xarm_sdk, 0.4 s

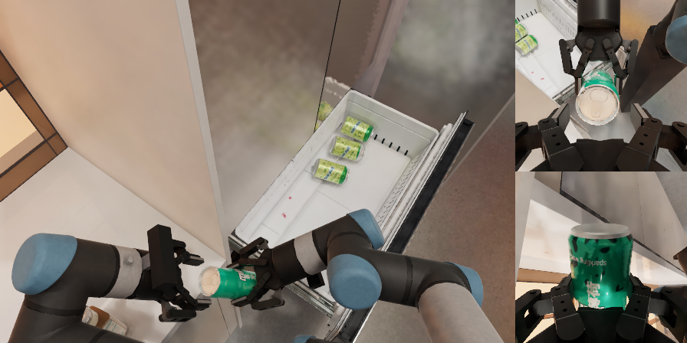R 294 -53 381, 14 86 -50, -99 16 0, 56. L 301 9 461, -10 -61 -79, -99 15 0, 70. Camera 70 -8 1152, 50 -21 -84, -39 -92 0
right.set_servo_cartesian([294.1, -53.1, 380.8, 179.9, 60.0, -99.1])
right.set_gripper_position(555)
left.set_servo_cartesian([300.5, 8.6, 460.9, 179.7, -38.0, -98.7])
left.set_gripper_position(699)

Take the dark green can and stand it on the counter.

right.set_servo_cartesian([294.1, -53.1, 380.8, 179.8, 60.0, -99.2])
right.set_gripper_position(303)
left.set_servo_cartesian([297.6, -12.2, 432.9, 179.9, -38.0, -98.7])
left.set_gripper_position(700)
